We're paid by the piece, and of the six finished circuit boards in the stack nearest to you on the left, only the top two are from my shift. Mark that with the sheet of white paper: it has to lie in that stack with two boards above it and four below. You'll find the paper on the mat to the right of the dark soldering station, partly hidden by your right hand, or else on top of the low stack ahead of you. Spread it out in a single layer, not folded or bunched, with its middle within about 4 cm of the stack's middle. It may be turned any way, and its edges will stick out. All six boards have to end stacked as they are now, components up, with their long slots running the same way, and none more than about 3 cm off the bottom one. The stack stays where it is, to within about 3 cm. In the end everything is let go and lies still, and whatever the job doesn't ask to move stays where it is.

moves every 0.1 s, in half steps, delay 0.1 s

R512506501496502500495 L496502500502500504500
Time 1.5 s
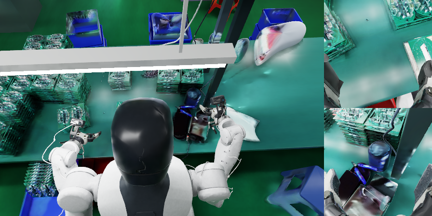C560 R566732396471527592595500530120e562761276 L394757363520553582597499477120e407749241

R524510502492504499495 L492506499503500510500
R554520506480510500483 L486514499504500522488
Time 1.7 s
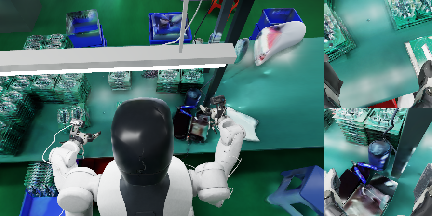C560 R567733396471529591595500530118e563760277 L393757363519553583597501477120e408749240

R576530508472514500485 L482520501508500531488
R603538512464518497470 L478526500511502539478
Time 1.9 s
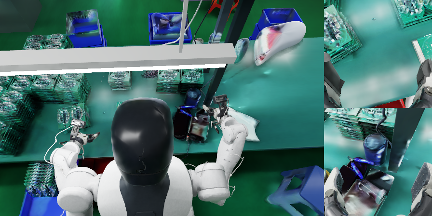C560 R572736397475537589596503526107e566759279 L391758363513552584597512478114e409749239

R619546514456520498478 L472532498510502547484
R627546516454520498466e611436539 L470538496510502551476
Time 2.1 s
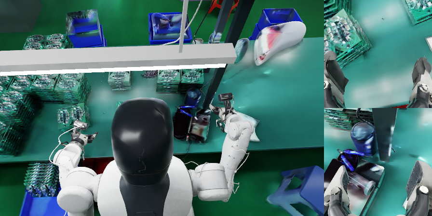C560 R583742398481550584598506519089e573756284 L388760363505550587593529478100e412748236

R625544516454520498477e616422533 L470538498510502551483
R609564511450520496469 L470542496510502551475
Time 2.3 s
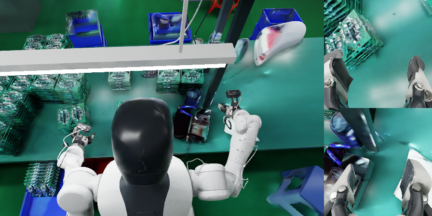C560 R595746400486563576599509511069e583750288 L384763363495546589585548480086e412746233

R589574511452522498480 L470540498512502551483
R555594510452522498488e547440542 L470542496510502551476
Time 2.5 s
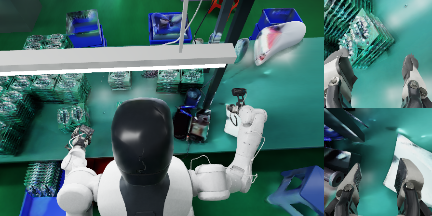C560 R606754401492576565600509502050e591743292 L380766363487539591574565483071e411743230

R533608509452520498500e537444543 L470542498510502553484
R514626503452518498500 L468542497510502553476
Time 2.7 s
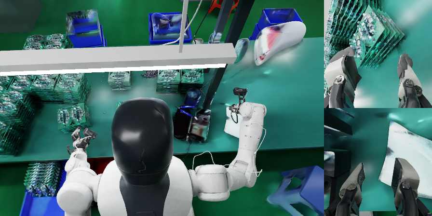C560 R611764402497586551599508492043e595738297 L377769363480531593560579486056e409742228

R502630504452520498500 L468544497510502551483
R491612507458516501500 L466542499510502551475
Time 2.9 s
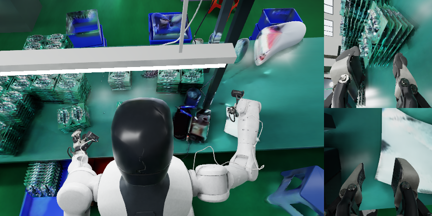C560 R613777402501593536599505484043e595735303 L373773363475523594543590490042e407742228

R491592507466514501500e474474576 L466540501512500553483
R495558508478510500500e486472553 L463536511510500547480
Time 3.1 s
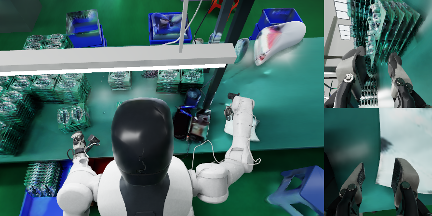C560 R612789402502598522598503478043e591734311 L370776363472513595524597494027e406743230

R502536502486506499500 L458538521507500539488
R502514504494504500500 L453526540504500522493
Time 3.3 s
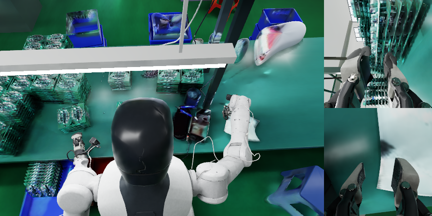C560 R612794402503599515597501475043e590732316 L366780364470505595508600497015e405745234

R500506502 L451524554502500506500
L464510547e464510549
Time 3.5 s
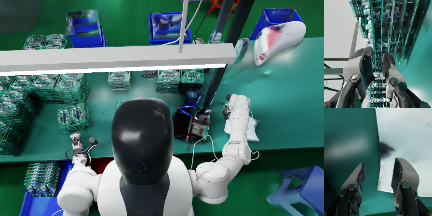C560 R612795403503599513597500474043e589731318 L361783368470502595502600498011e402747240

Re512488497 L475506530e469504532
Re512488497 L491504513
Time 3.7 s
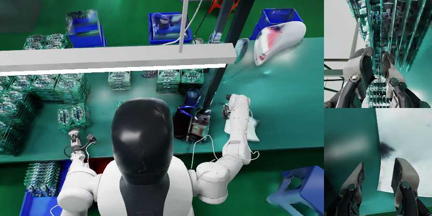C560 R611796403503599513596501474043e589731318 L358784372470502595502600499011e399748244

R506498498 L498502506
hold
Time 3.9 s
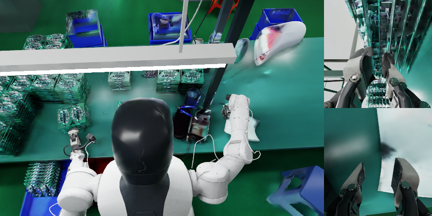C560 R612796403504599513597500474043e590730318 L357784373470502595502600499011e398748245

hold
hold
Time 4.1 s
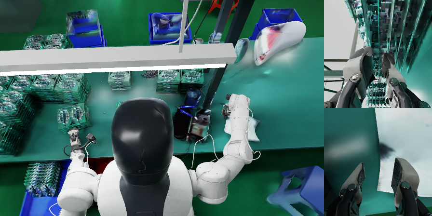C560 R612795403504599513597500474043e590730318 L357784373470502595502600499011e398748245

hold
hold
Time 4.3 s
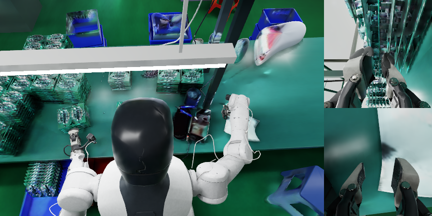C560 R611796403503599513597500474043e590730318 L357784373470502596502600499011e398748246

hold
hold
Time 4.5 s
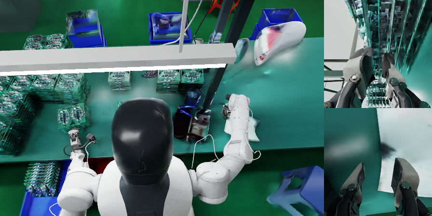C560 R611796403503599513597500474043e590730318 L357784373470502596502600499011e398748246

hold
R502504500 L498502504
R502510498 L497504510
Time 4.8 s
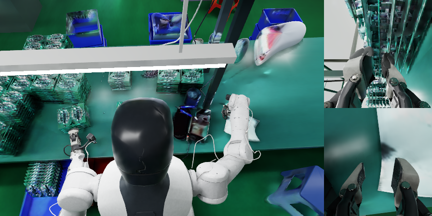C560 R611796403504599513596500474043e591729318 L357784373470502595502600499011e397748246

R500510498500498500500 L497504510
R500512498 L497502510
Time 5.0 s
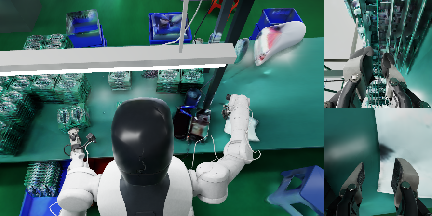C560 R612796403504599513596500474043e590729318 L357785374470502595502600499011e397749247

R500514498e508490501 L497502512
R498514498500496500500e508488501 L497502514
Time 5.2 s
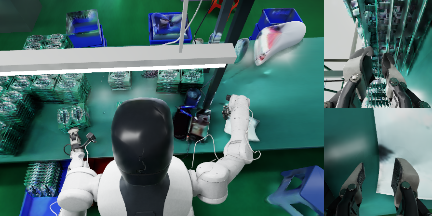C560 R612797403503599513597500474043e591729317 L356785375470502595502600499011e397749248

R506508496 L499502510e485496507
R504506498 L497500508e485496507
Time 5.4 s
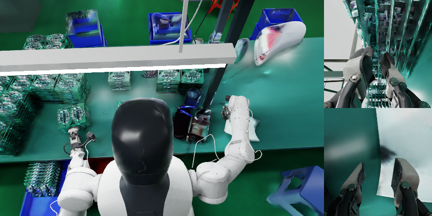C560 R612799403503599513597500475043e592729317 L356785377470501595502600499011e397749249

R500510498 L499500512
R500512500498498502500 L497500514
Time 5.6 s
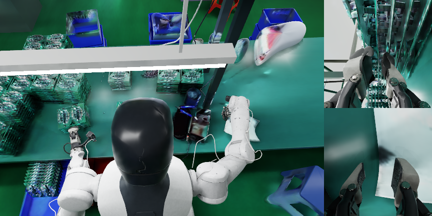C560 R612799403504599514597500475043e592728317 L356785377470501595502600499011e395749250

R498510500 L499502510
R498508502e506490500 L497502508
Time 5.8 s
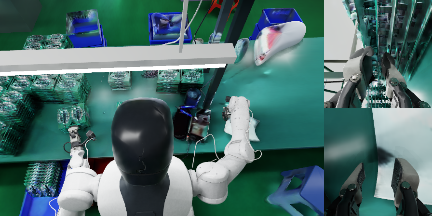C560 R613800402503599513597500476043e591728318 L355785379470501595502600499011e395749251

R498508500e508490499 L497502512
R504506496 L497500512
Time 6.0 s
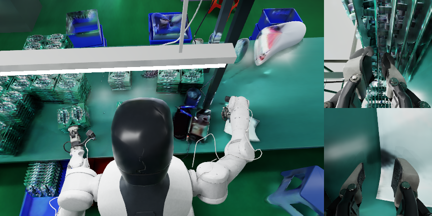C560 R612801403502599513597501476043e592728318 L355785379470501595502600499011e395749251

R502506498 L500500506
R500508500
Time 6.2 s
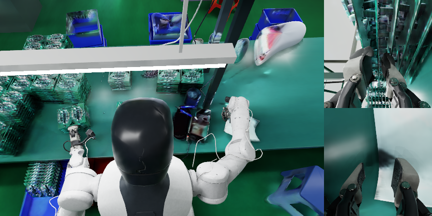C560 R612802403503599513597500476043e592727318 L355785380470501595502600499011e395749252

R498512500
R498514500
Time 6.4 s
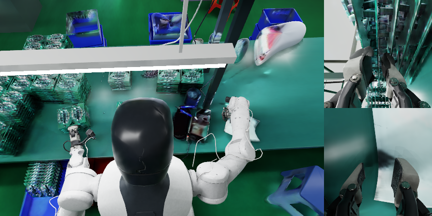C560 R613802403503599513597500476043e592727318 L355785380470501595502600499011e395749252

R500500500 L500500500
R500500500
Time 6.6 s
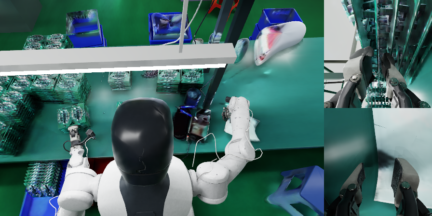C560 R613802403503599513597501476043e592727319 L355785380470501595502600499011e395749252

hold
hold
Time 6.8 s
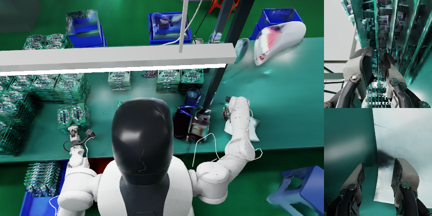C560 R613802403503599513597501476043e592727319 L355785380470501595502600499011e395749252

R498502498500500500460 L500500500500500500489
R498504498500500500460 L500500500500500500489
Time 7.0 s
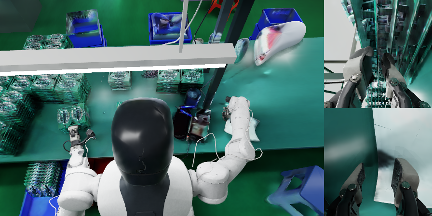C560 R613802403503599513597500476037e592727319 L355785380470502595502600499008e395749252

R494504500500500502470
R498504498500500500489
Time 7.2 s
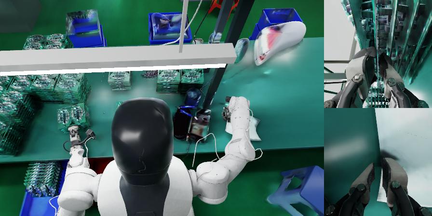C560 R613802403503599513597501476010e592727319 L355785380470502595502600499003e395749252

R500502498500500500493
R500502498500500500493
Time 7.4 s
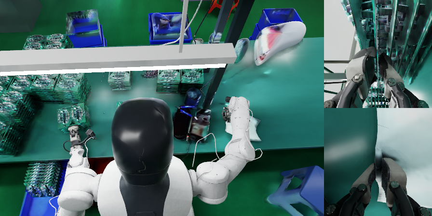C560 R613802403503599513597501476008e592727319 L355785380470502595502600499003e395749252

R500500500500500500493
hold
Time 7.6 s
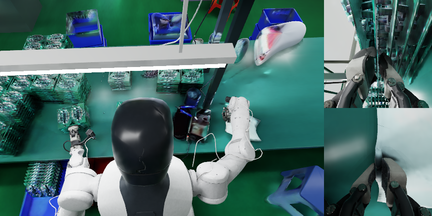C560 R613802403503599513597501476008e592727318 L355785380470502595502600499003e395749252

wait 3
R500490498502500504493 L500488498
R500478496503502508493 L502478496
R505448490507504517493 L512474481502502500498
